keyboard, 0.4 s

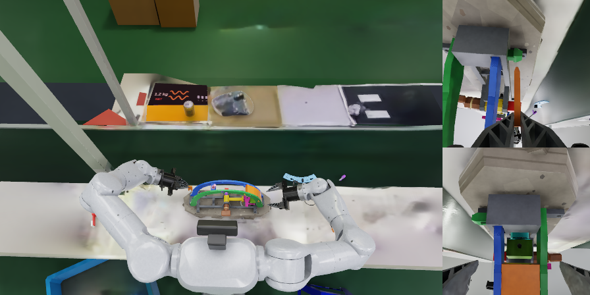R 203 1208 467, -87 50 2, -3 0 -100, 65. L -188 1186 523, 83 56 -7, 2 9 100, 4. Camera 1317, -2 85 53, 100 2 0

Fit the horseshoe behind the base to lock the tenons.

L> d9 f4 s4 k2 l3 x4
